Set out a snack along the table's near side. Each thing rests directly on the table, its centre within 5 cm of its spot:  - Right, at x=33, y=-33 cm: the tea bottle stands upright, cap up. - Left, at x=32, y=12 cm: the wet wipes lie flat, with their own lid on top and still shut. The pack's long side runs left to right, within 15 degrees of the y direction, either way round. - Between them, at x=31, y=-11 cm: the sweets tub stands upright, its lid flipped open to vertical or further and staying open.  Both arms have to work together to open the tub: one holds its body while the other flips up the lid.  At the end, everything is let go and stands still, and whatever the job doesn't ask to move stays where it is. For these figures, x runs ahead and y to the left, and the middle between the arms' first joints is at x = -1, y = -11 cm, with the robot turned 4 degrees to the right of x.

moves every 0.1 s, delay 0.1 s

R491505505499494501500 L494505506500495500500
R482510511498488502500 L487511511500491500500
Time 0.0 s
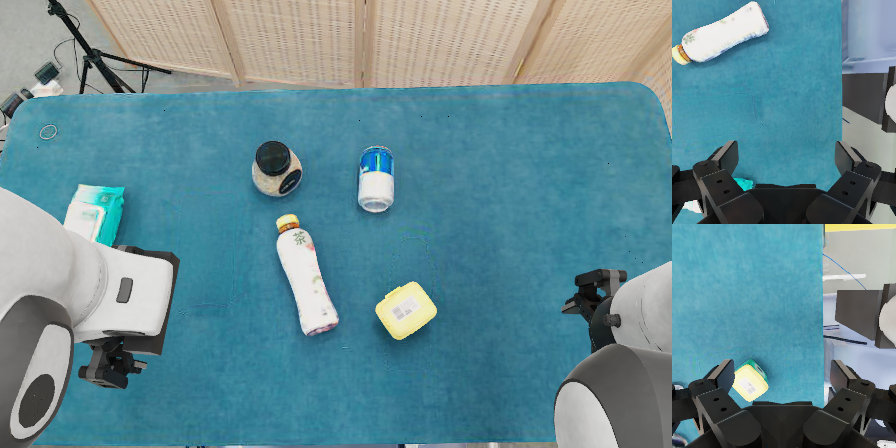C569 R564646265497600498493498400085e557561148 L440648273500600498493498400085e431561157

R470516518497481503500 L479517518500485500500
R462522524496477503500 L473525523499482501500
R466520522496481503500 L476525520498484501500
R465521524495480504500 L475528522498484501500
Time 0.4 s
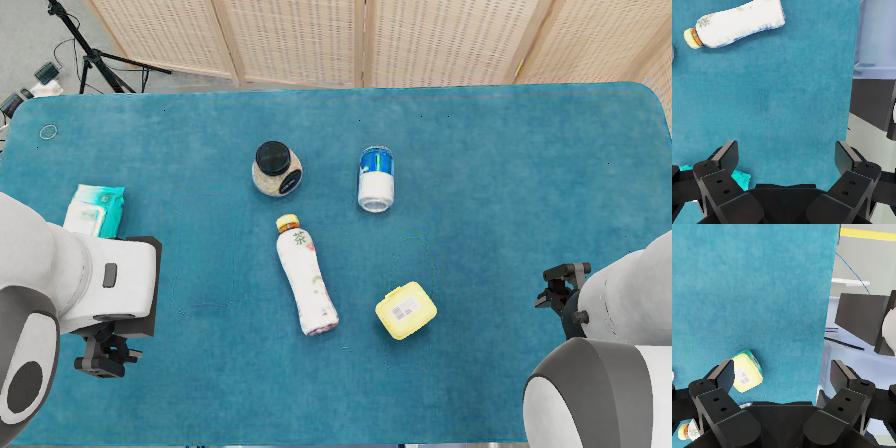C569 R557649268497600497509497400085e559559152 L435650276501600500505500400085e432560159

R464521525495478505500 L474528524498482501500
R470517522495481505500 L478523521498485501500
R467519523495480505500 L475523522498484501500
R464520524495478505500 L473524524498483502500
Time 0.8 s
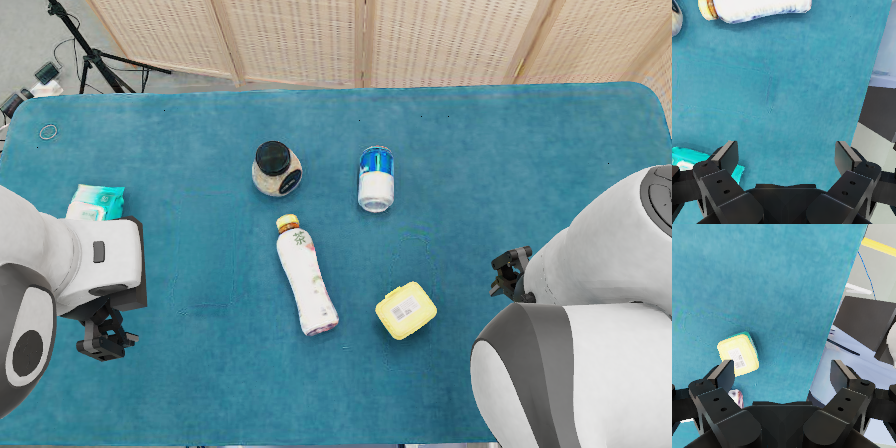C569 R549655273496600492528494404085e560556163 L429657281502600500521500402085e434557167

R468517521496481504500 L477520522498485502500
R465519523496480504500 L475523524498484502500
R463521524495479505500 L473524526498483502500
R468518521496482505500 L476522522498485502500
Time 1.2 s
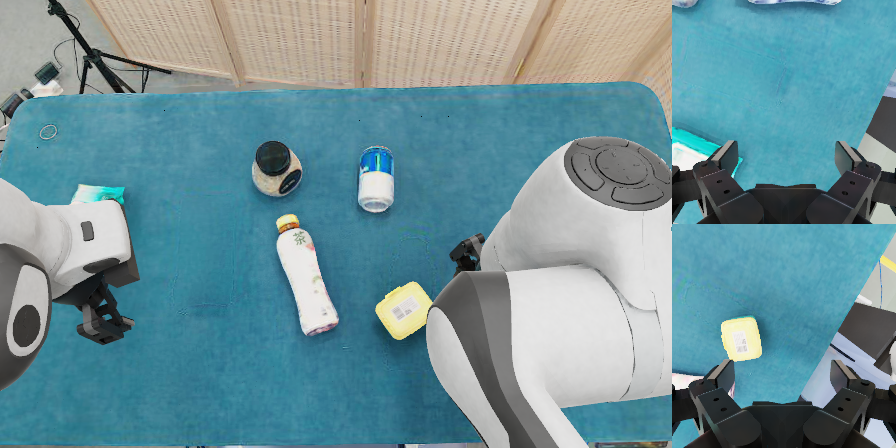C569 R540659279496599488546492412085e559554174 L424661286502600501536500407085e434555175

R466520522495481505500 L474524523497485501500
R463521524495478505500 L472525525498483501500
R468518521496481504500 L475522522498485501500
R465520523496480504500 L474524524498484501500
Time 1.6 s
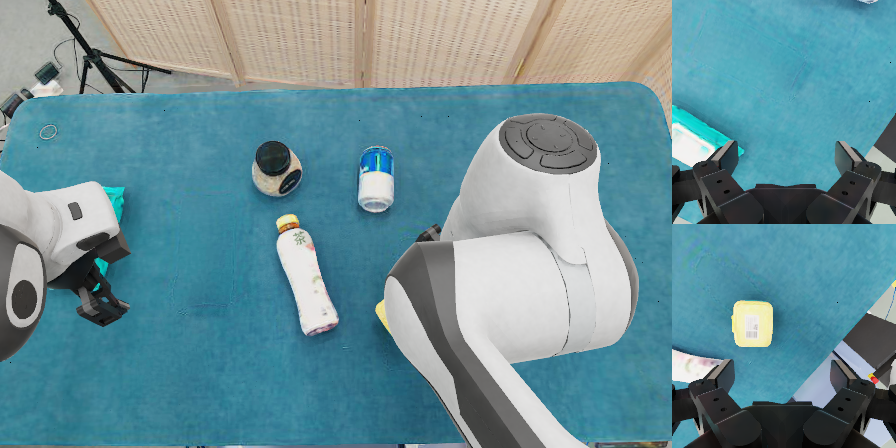C569 R532664284496599484563490423085e557554185 L417666292502600501550500413085e434554184

R462522524496479505500 L473526525498483501500
R468518520496482505500 L477522523498486501500
R465520522495481505500 L475525524498484501500
R463522523495479505500 L473526526498483501500
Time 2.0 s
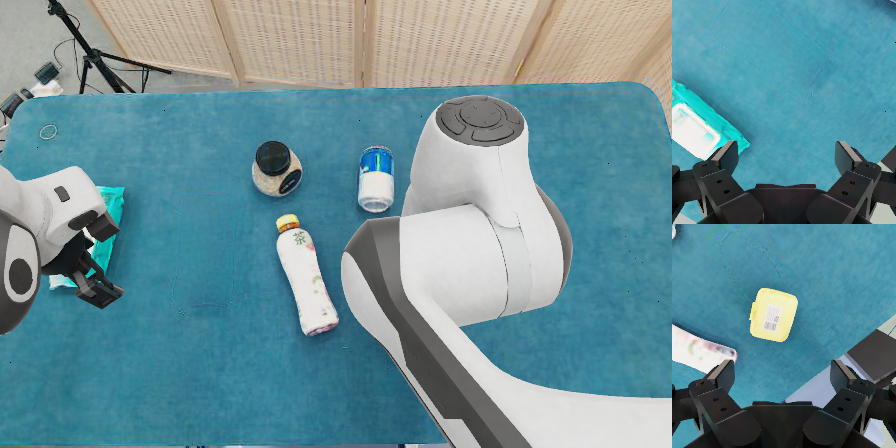C569 R523668289498598481576489436085e554555196 L411671297501600500562499422085e432554193

R468518520495482505500 L477523522499485501500
R465520521495480505500 L475525524499484501500
R463521521494478505500 L474527525499483501500
R469517517495482504500 L478523522499485500500
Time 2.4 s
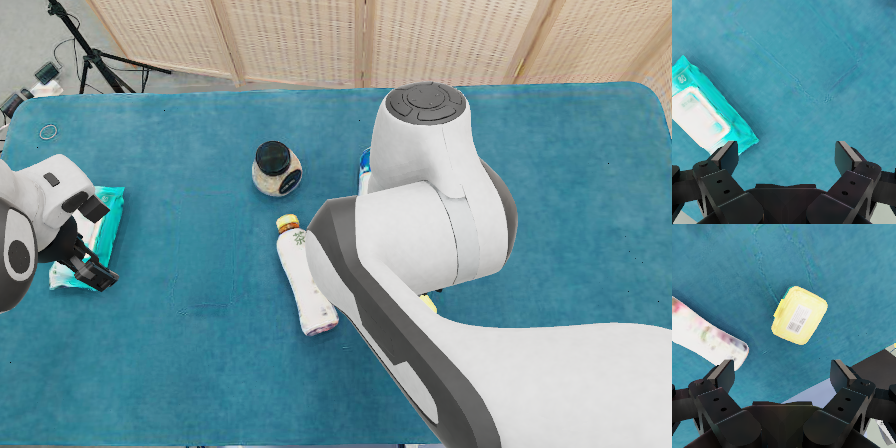C569 R514673294499598478587491452085e550558206 L404676302501600501574500432085e430555202

R467519519494481503500 L476525523498484500500
R465521521494478503500 L474527525499482500500
R472517518495481503500 L478524523499485500500
R470520521495479502500 L477526524499484500500
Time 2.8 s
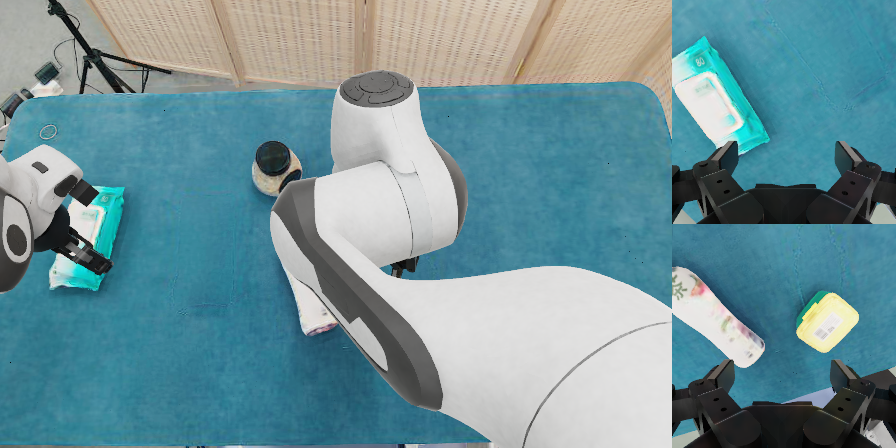C569 R504678299499597475595493469085e546562216 L398681307500600500583500445085e428556210

R469521522495477502500 L475528526499482499500
R475518519495480501500 L479524523500485499500
R471520521495479501500 L477526525500484499500
R469522523495477501500 L475528526500482499500
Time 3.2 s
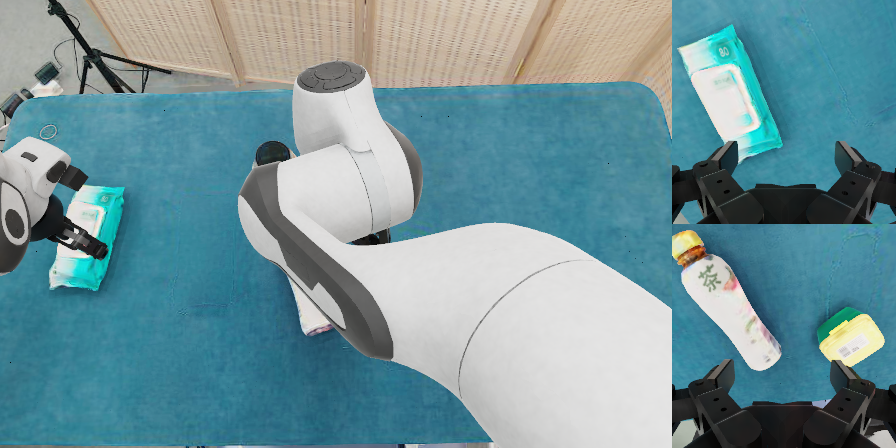C569 R495682304502596472599495488085e542568225 L392686313500600500591500458085e425559219

R474518520496480501500 L479524522500484500500
R473519520496481501500 L478525523499485500500
R476518519496482501500 L480524522499486499500
R478516518496482501500 L481523521500486499500
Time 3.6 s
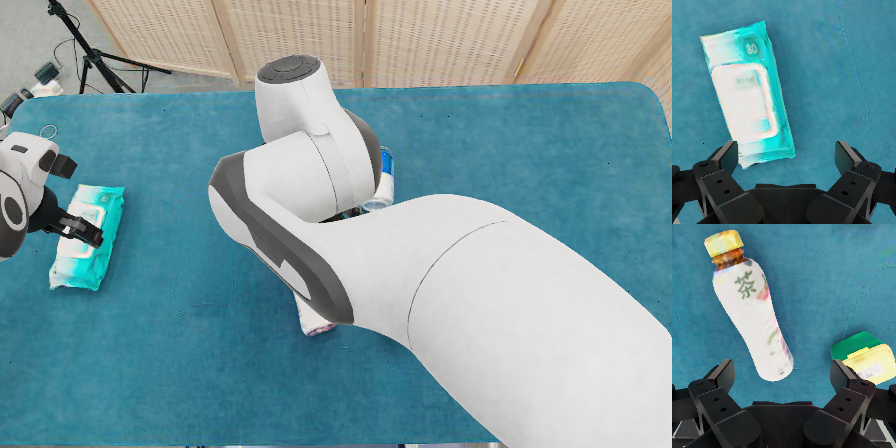C569 R487687309505595470600497506085e538575233 L386691318500600500596500471085e423563226

R482514516497485501500 L483520518500488499500
R484513514497487501500 L485519516500490500500
R487511512498488500500 L488516514500491500500
R490509510498489500500 L489515513500492500500
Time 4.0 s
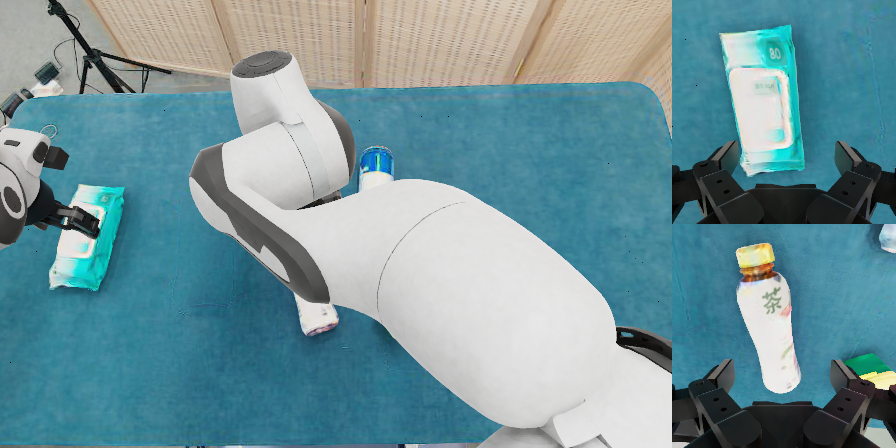C569 R481691312507595469598499519085e535581239 L382695321500600500598500481085e421566232

R491508509498490500500 L491514511500493499500
R492507508498491500500 L491513511500493499500
R492507507498492499500 L491513510500494499500
R493508507498492499500 L491513510500494499500
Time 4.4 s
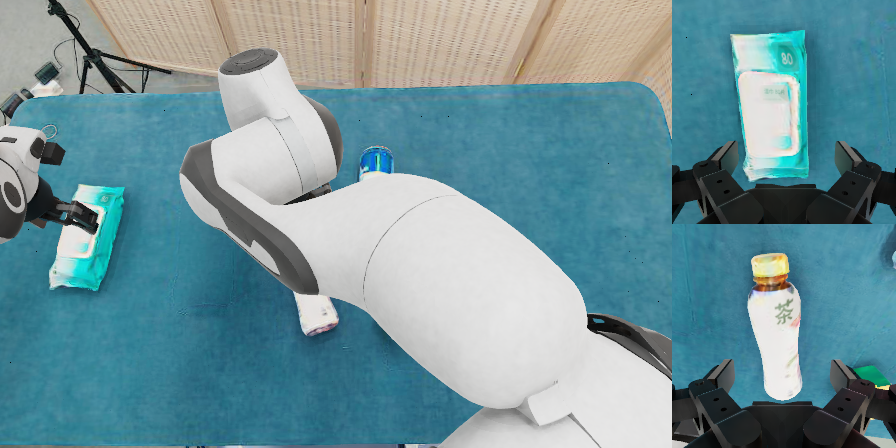C569 R478692314509594468597500526085e533585241 L380696323500600500599500487085e420567234

R493508506498492499500 L492513509500494499500
R496507505498494499500 L494512507500496499500
R498505504499495499500 L496511506500497500500
R500504503499496499500 L497509505
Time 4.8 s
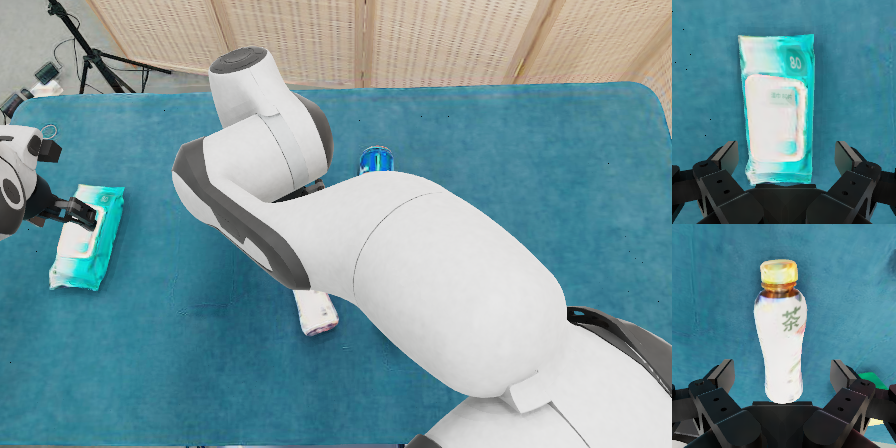C569 R476693316510594468596500529085e531587243 L378697325500600500599500490085e420569236

R501503502499496499500 L497508504
R501503501499497499500 L497508504
R501503501499497499500 L497508504
R500503501 L497508504
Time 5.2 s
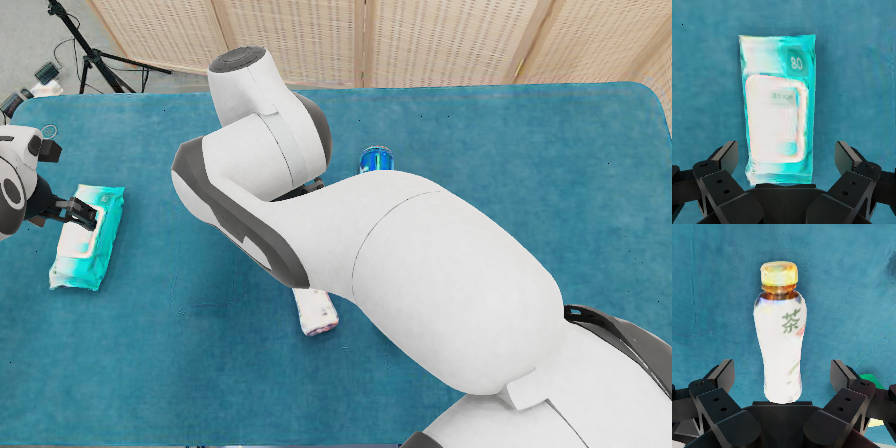C569 R476693316511594468595500531085e531588243 L378698325500600500600500491085e420569236

R499503501 L498506503
R499502500 L499504502
hold
hold
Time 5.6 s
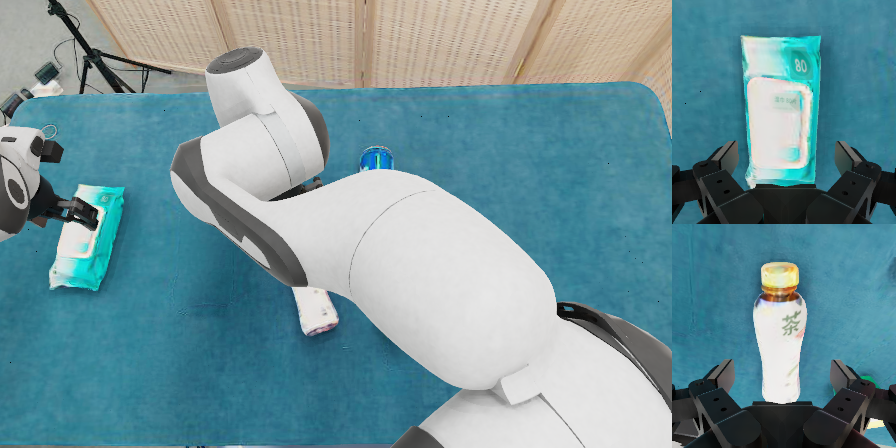C569 R476694316512594467595500532085e531589244 L377700326500600500600500492085e419570238

L501497500
L501498500
L501498499
L501498499
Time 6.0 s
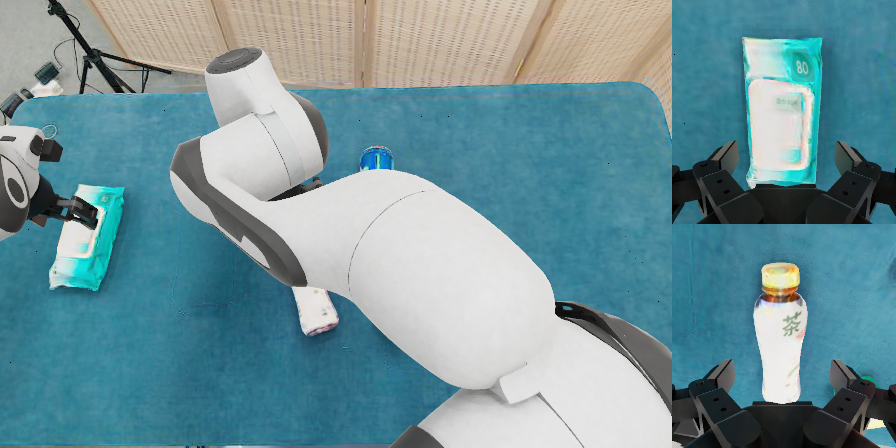C569 R476694316512594467595500532085e530589244 L377700326499600500600501492085e419570238

L501498498
L502498499
L502498499
L502498499
L501498498
L501498498
L500498498
L501498498
L501498498
L501498498
R501514496 L501499498
R502528492 L501499498
R502534491 L501500498
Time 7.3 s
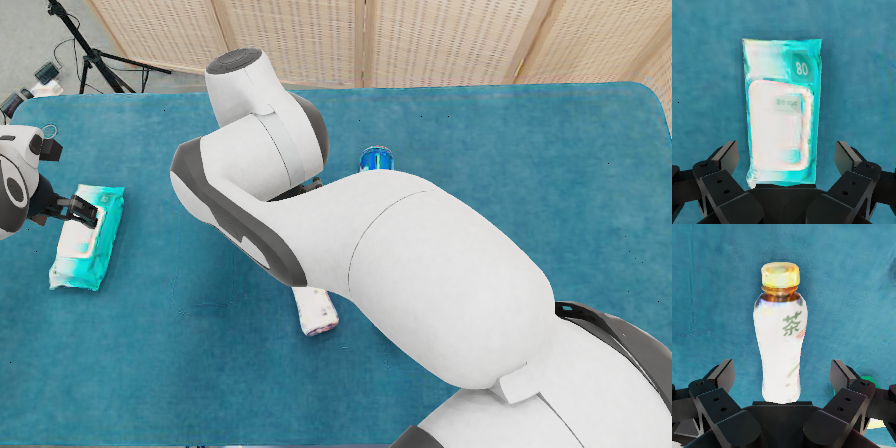C569 R476695316512594467595500532085e530590244 L377699326500600500600500492085e419570238

R502544490 L501500497
R501550490 L501500497
R501542493 L501500498
R501540493
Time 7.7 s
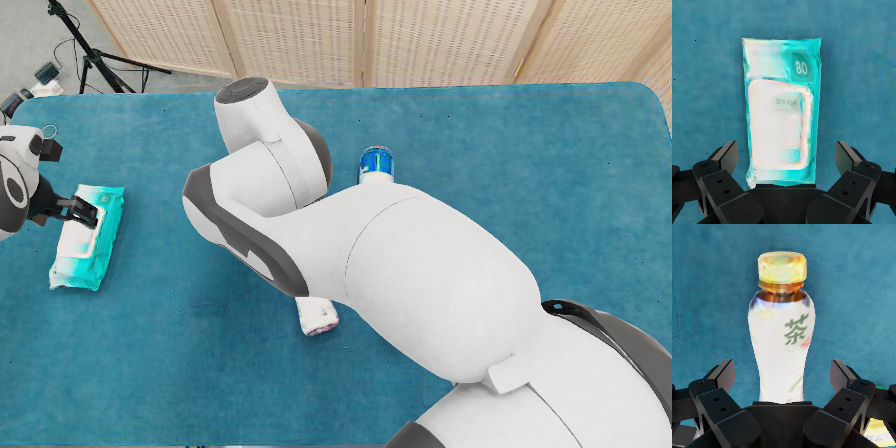C569 R477705312512593467594500533085e530591245 L377700326500600500600500492085e419570238

R501537494
R501532495
R501528496
R501520499
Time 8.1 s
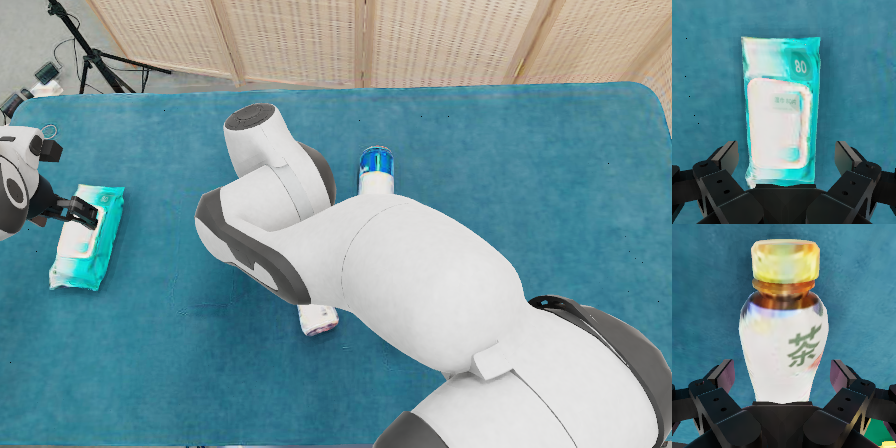C569 R478715309512593466594500534085e530593246 L377699326500600500600500492085e419570238

R500513502
R500509504502502500460
R499507504502502500460
R499507504502502500460
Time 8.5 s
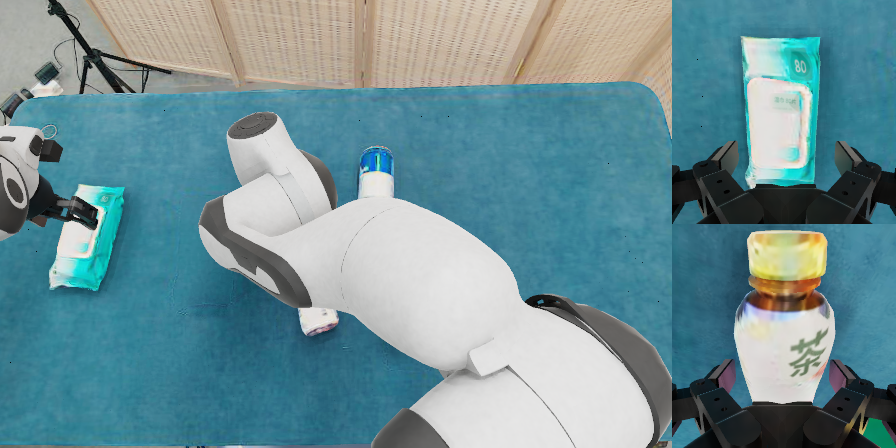C569 R478717308512593466594500534076e530593246 L377699326500600500600500492085e419570238

R500507504502502500460
R500508503501502500460
R500508503501502500460
R500509503501502500460
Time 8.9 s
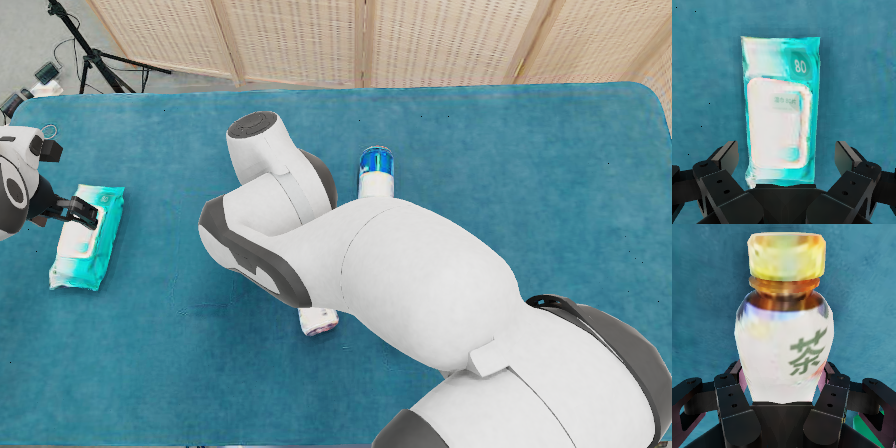C569 R478716308512593466594500534058e530593246 L377699326500600500600500492085e419570238

R500509503501502500460
R500509503
R500509503
R500509503
R500509503
R499494504
R499479506
R499466506
R499451506
R499440504
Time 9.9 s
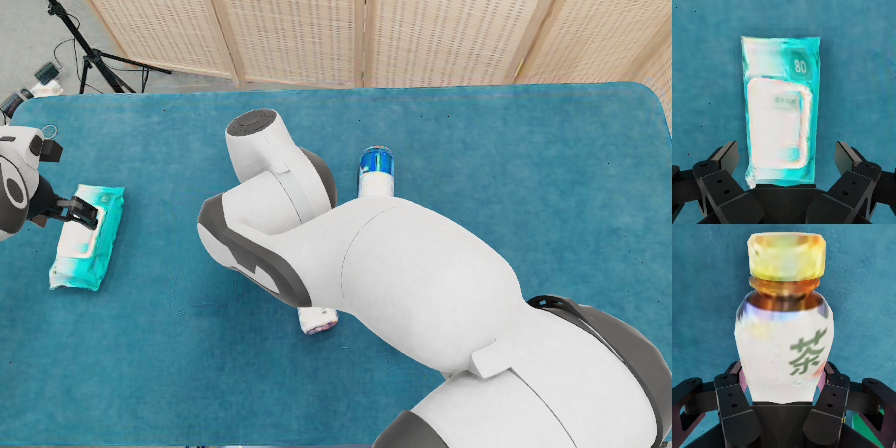C569 R478714309512594467594500534058e530592245 L377699326500600500600500492085e419570238

R500434502
R499446500
R502448496501503500490
R506450493503505500490
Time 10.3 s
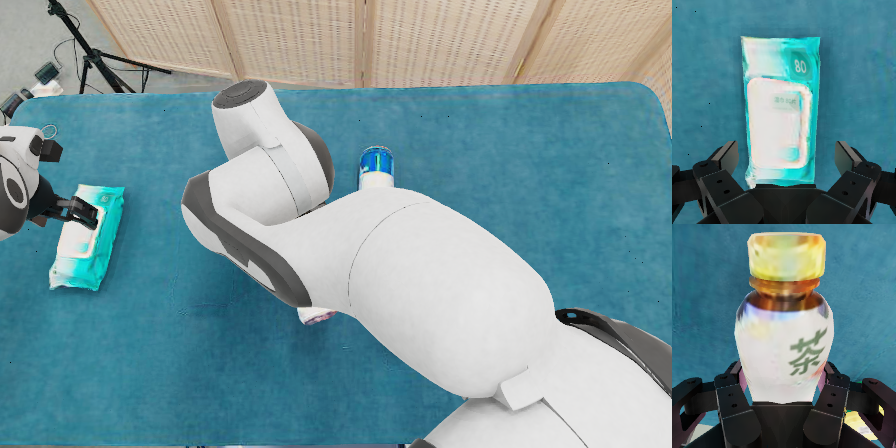C569 R478700311513594469594498535058e531586242 L377699326500600500600500492085e419570238

R509448490504506499490
R509458489503506499490
R520464482508509497490
R529470477513512495490
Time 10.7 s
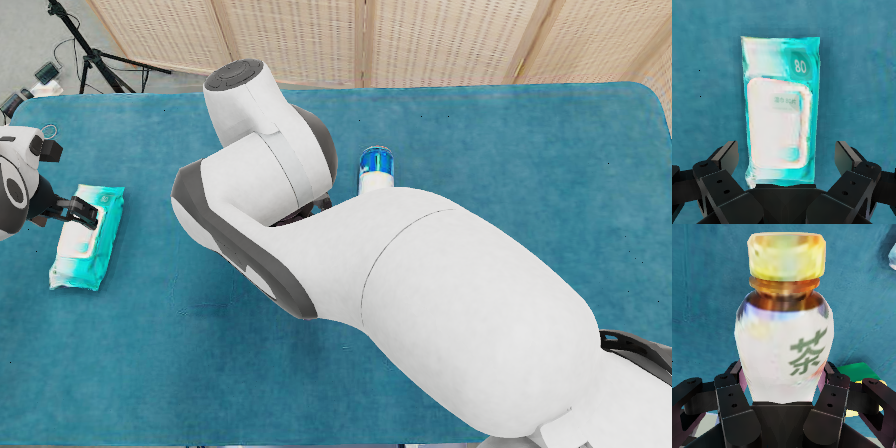C569 R480689311513595472595496532058e534580236 L377699326500600500600500492085e419570238

R528479479512511496490
R535482476516512495490
R540483475519514494490
R546483474522516492490
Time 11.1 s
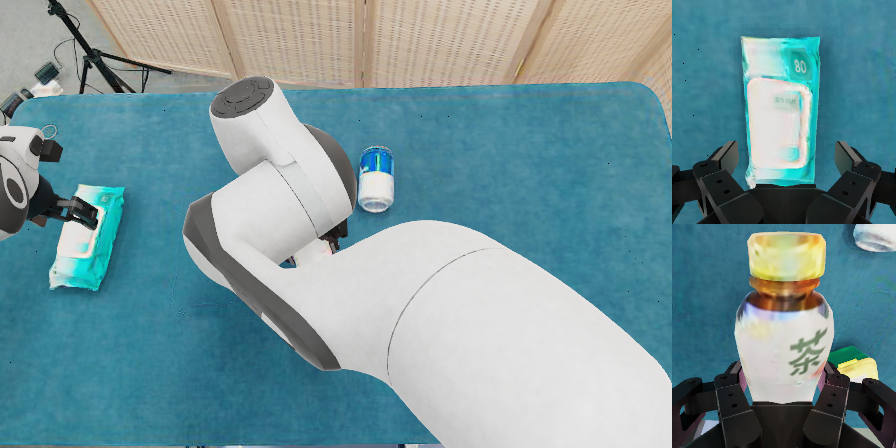C569 R487685306515597483597488521058e538570227 L377699326500600500600500492085e419570238

R548482471523516492490
R548481469524516492490
R546480469525516493490
R545480470525516493490
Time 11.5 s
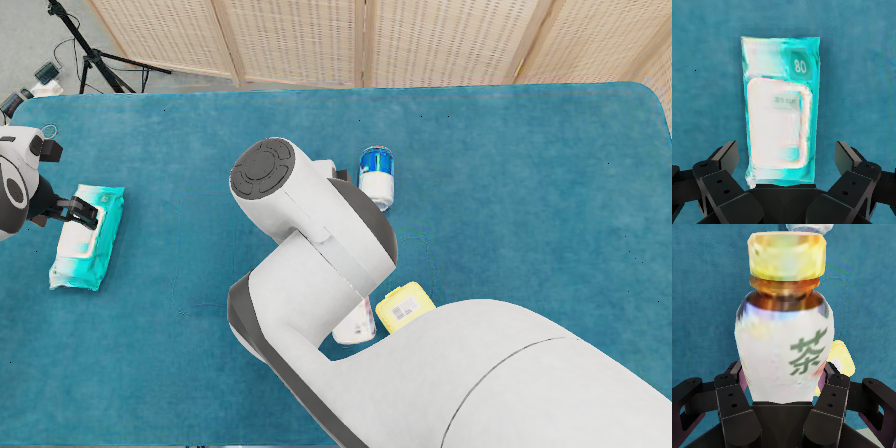C569 R500684300524597502597476503058e543562214 L377699326500600500600500492085e419570238

R544480471525516494490
R544480472525516494490
R543480474525516495490
R543479475525516495490
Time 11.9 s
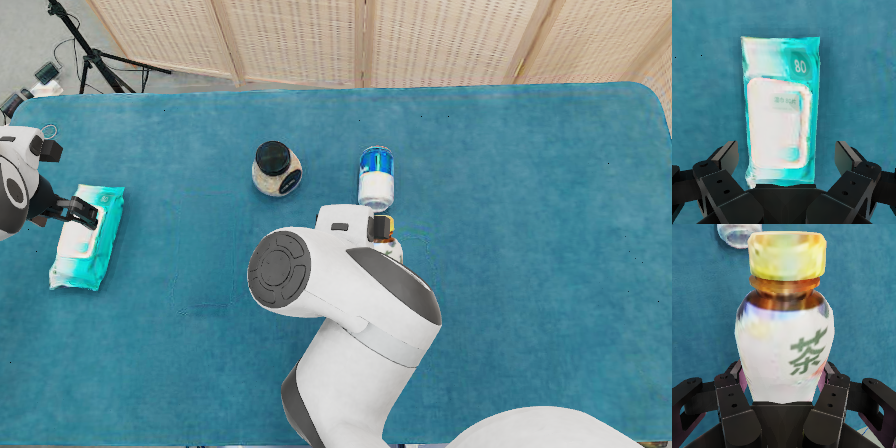C569 R514682293535592520593468482058e548556200 L377699326500600500600500492085e419570238

R543479476525516495490
R543479476525515495490
R543479477526515494490
R545478477526515493490
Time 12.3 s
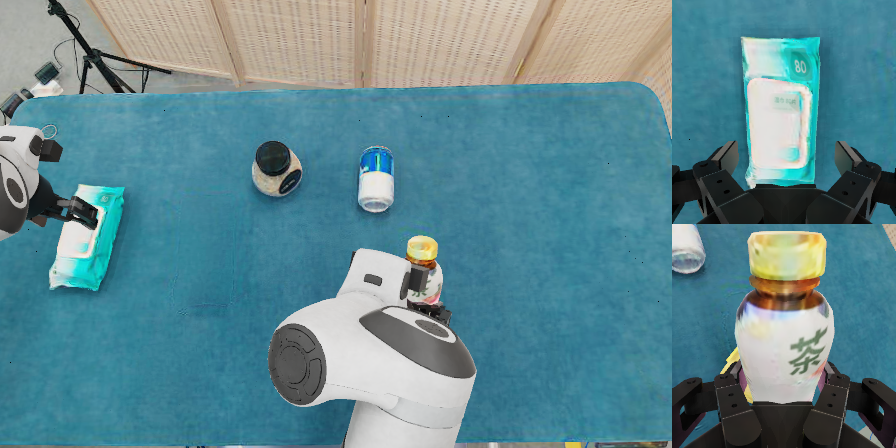C569 R526680285545582534587468461058e552554189 L377699326500600500600500492085e419570238

R546476477526516492490
R545476479526516492490
R544477480527516492490
R540483484527515492490 L498507501
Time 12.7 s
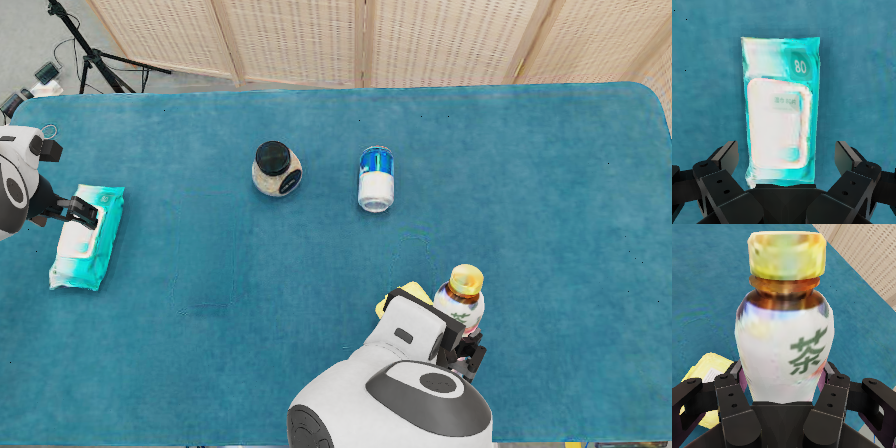C569 R539678278558569543577473442058e554554181 L377699326500600500600500492085e419570238

R535489487527515492490 L496514503
R526502492527515492490 L494522505500501500500
R518512496527515492490 L493530506
R508522502523514492490 L492531507
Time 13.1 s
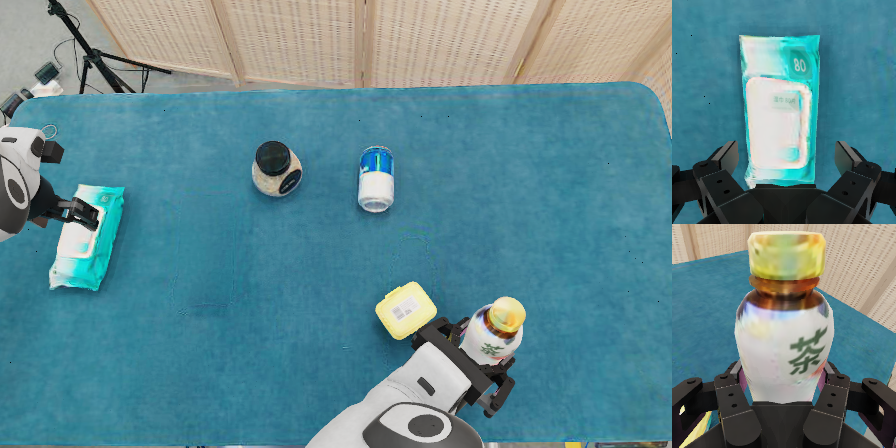C569 R550678272570552550565484426058e552554180 L377701325500600499600500491085e419571238

R501529506518512494490 L492529509
R496530510514510495490 L493524509
R494525513512509496490 L494519509
R494516513509507497490 L495514508
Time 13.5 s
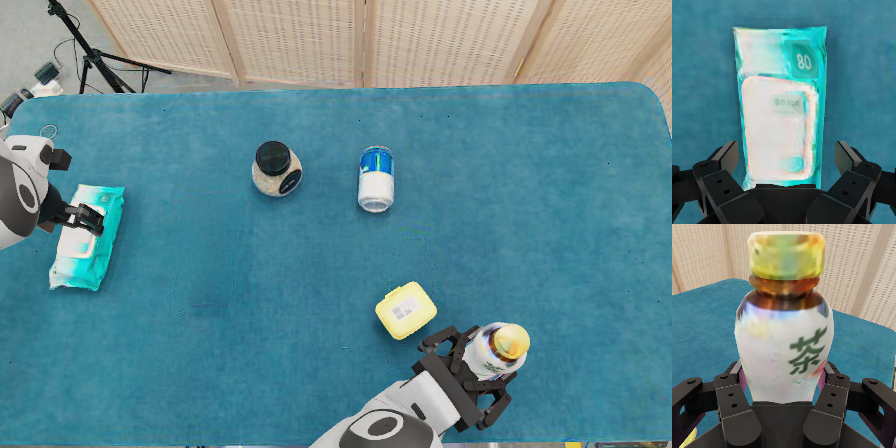C569 R553685270578538550556494417058e546556196 L377707325500600498600500491085e418573242

R494511512507505498490 L495512508
R495506511506503498490 L495512507
R497502509505502498490 L495512507
R498502508505502498490 L496514507
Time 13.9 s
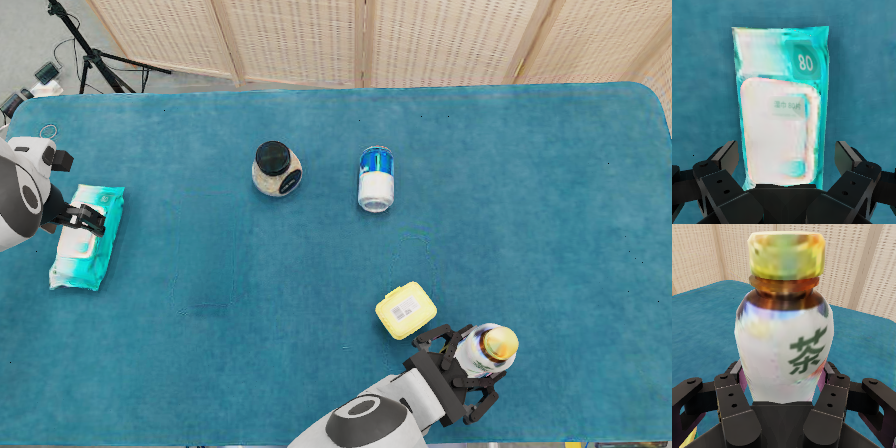C569 R552691271580536548552497415058e542560209 L377708326500600498600500491085e418574243

R498502508505502498490 L496514507
R498503508505502498490 L496515507
R498502508505502498490 L496513507
R498500508504501498490 L495511507
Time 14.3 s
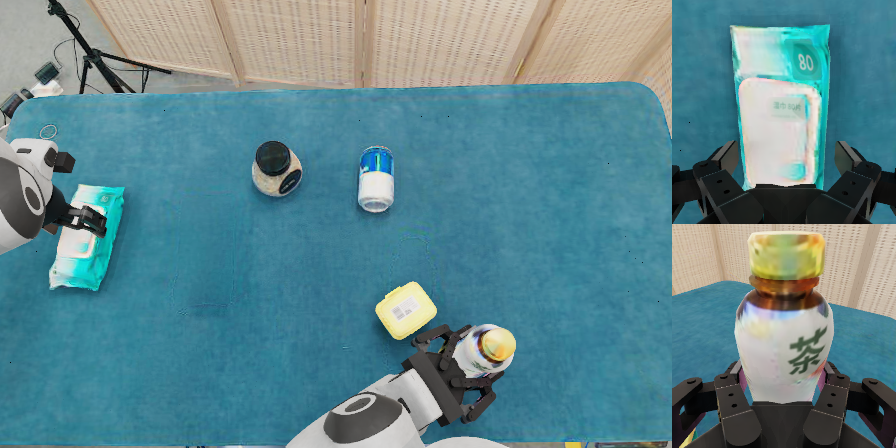C569 R552693271581535548552497414058e541561212 L377709326500600498600500491085e418575243

R498497507504501498490 L495510507
R499495507504501498490 L495509507
R499494507504501499490 L496509506
R499494507504501499490 L497507504
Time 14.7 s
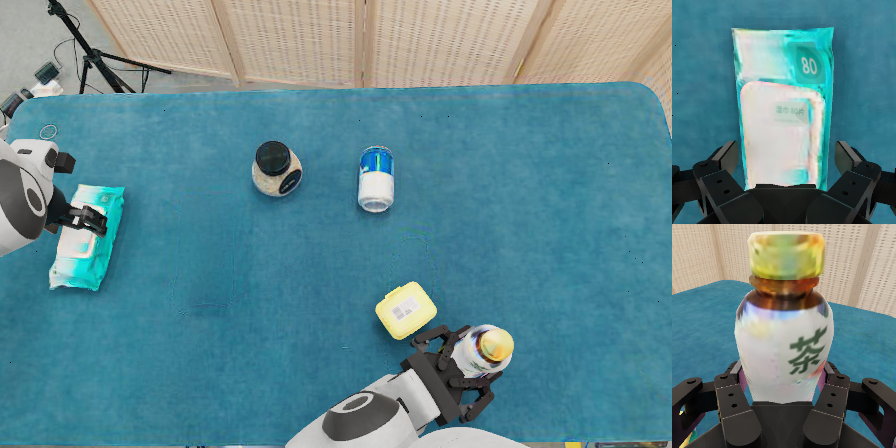C569 R552694271581534548551498414058e540562214 L376711327500600499600500491085e417576244

R498495506503501499490 L499504503
R499497504
R499500502 L501498501
L501497500
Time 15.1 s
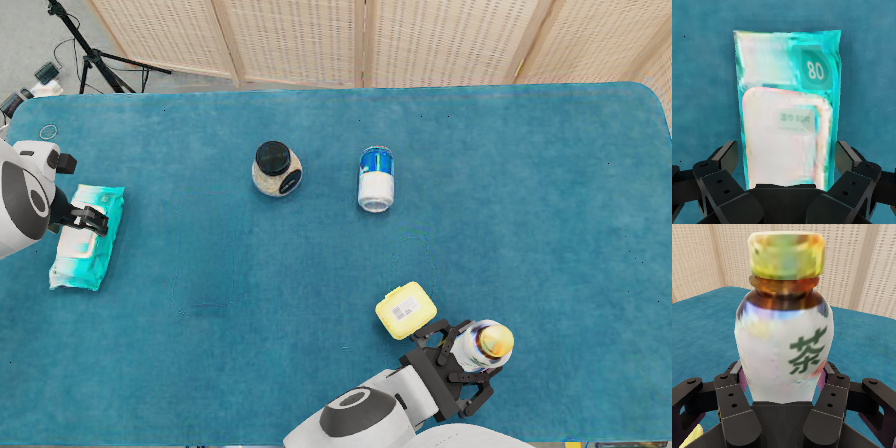C569 R552692273582532548551500414058e540562214 L375713328500600500600500491085e416577245

L501497499
L501498498
L501498498
L501498498
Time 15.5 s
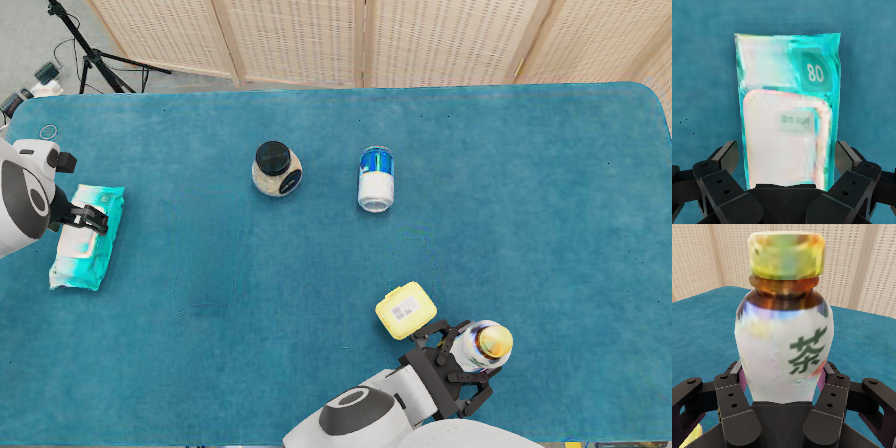C569 R552693273582532548550500414058e540563215 L375713328500600500600500491085e416577245

L501498498
L501498498
L501498497
L501498498
L501498498
L501498498
L501498497
L501498498
L501498497
L501498497
L501499497
L501499498
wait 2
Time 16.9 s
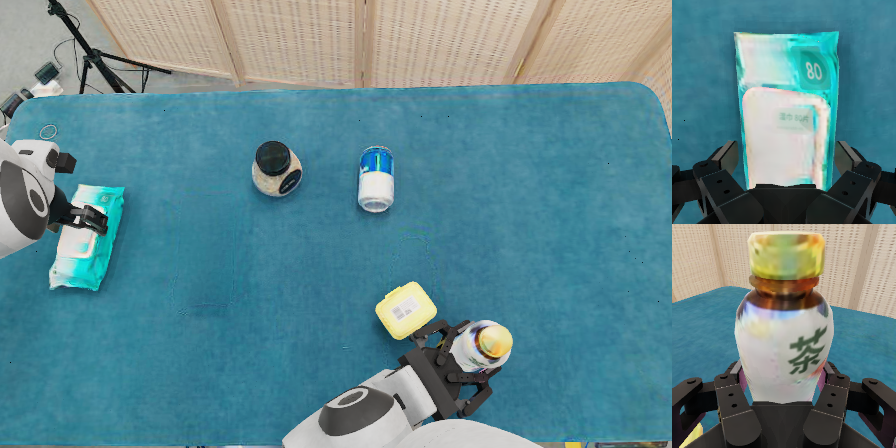C569 R552693273582532548551500414058e540563215 L375712328500600500600500491085e416577245

hold
hold
R500498500501500500527 L500500500500501500465
R500499500501500500527 L500500500500501500465
R500499500500500500527 L500500500500501500466
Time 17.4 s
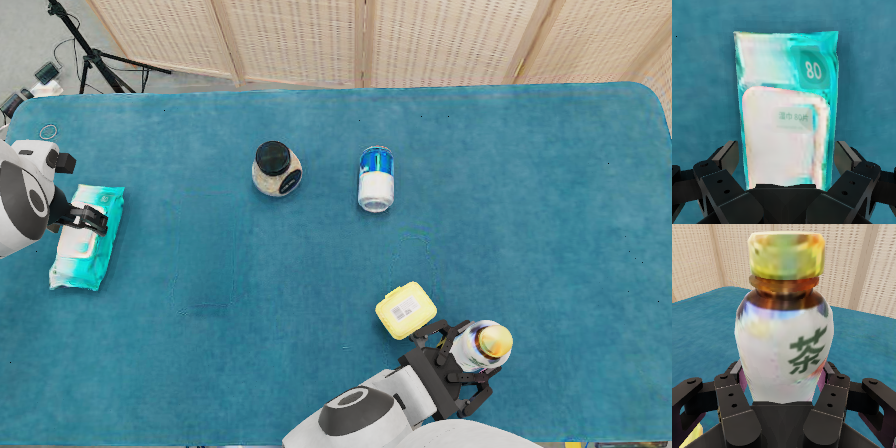C569 R552693273582532548551500414061e540563215 L375712327500600500600500491077e416577245

R500500500500500500521 L500501500500501500481
R499503499499500501509 L500501500500501500481
R500506497 L500501500500501500481
R500507497
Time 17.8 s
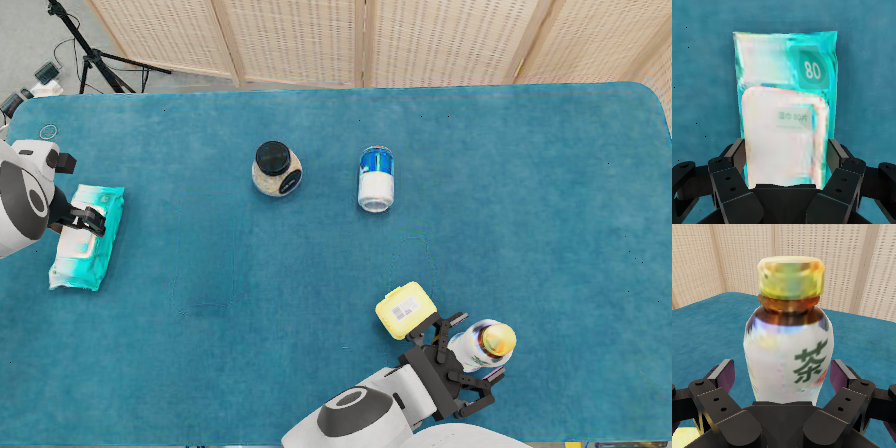C569 R552691274582530549551501414085e540562214 L376712327500600500600500491069e416577245

R500507497
R500507497
R501506497
R501505497
